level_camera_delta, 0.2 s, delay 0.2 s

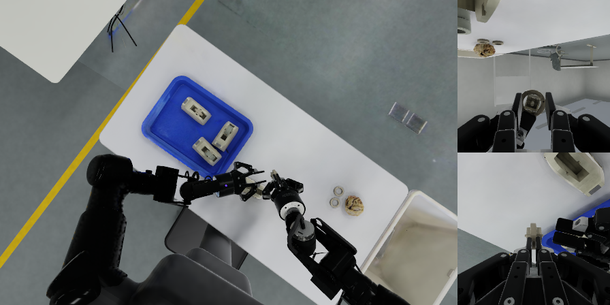R 159 827 -57, -9 87 49, -98 0 -19, 8. L 114 860 -54, 94 30 18, -18 -1 98, 30. Camera 1003, 0 100 3, 100 0 0

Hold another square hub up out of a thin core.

R500500500500500500492 L507497495498500499499
